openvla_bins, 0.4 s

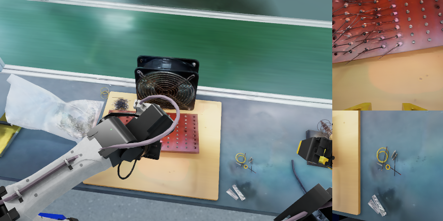R 390 119 812, -39 -1 92, 85 38 36, 94. L -54 81 828, 10 3 99, 98 17 -10, 19. Camera 968, 0 -55 -84

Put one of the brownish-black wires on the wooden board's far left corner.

128 128 128 128 128 129 255 164 142 135 133 129 129 46
